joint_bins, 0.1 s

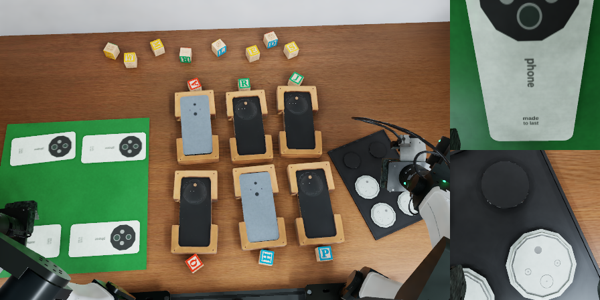R joints -32 80 36 -14 -10 -26, 283 -391 76, 53 -13 -84, -9 -99 10, 64. L joints 53 95 54 -50 1 -38, 158 458 50, -1 -2 -100, 100 4 -1, 92. Camera 17 32 916, 36 -2 -93, -4 -100 0

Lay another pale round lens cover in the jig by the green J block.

125 139 130 129 128 126 172 128 128 128 128 128 128 229
